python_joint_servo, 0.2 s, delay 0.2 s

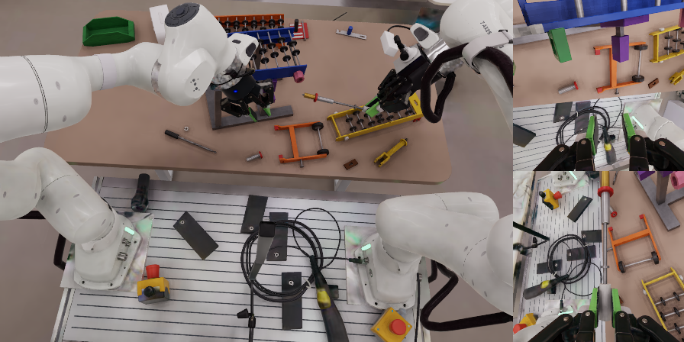R joints 8 -41 -11 -149 29 92 -85, 269 -288 229, -25 59 -77, 94 -4 -34, 14. L joints -38 -26 -15 -144 -31 138 -45, 255 -14 199, -1 -43 -90, 23 -88 42, 30. Camera -258 -27 1010, 40 1 -92, 6 -100 1
right.servo_j([0.144, -0.722, -0.197, -2.596, 0.503, 1.604, -1.489])
right.gripper.move(0.014)
left.servo_j([-0.659, -0.446, -0.257, -2.516, -0.547, 2.402, -0.790])
left.gripper.move(0.030)

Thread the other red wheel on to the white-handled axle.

right.gripper.move(0.000)
left.servo_j([-0.744, -0.492, -0.258, -2.663, -0.400, 2.533, -0.337])
